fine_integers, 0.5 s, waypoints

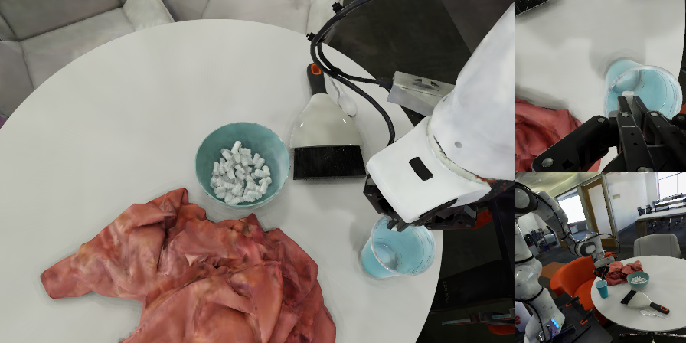R 416 -2 153, -3 0 -100, -96 29 3, 9. Camera 599 162 606, 3 -45 -89, -100 -7 0
41551,-193,15287,18530,-25090,-259,912

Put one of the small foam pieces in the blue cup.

40284,1603,16041,17537,-26129,-42,0
